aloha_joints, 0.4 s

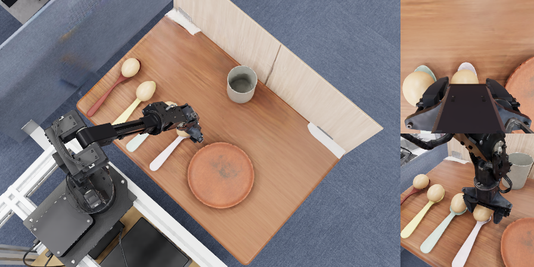R joints -13 4 45 6 31 -17, 251 -53 28, 14 0 -99, -2 -100 0, 50. Camera 51 -298 1210, 17 18 -97, 67 -74 -2
[-0.232, 0.077, 0.777, 0.105, 0.536, -0.295, 0.99]

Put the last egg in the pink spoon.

[-0.234, -0.069, 0.714, 0.077, 0.721, -0.266, 1.00]
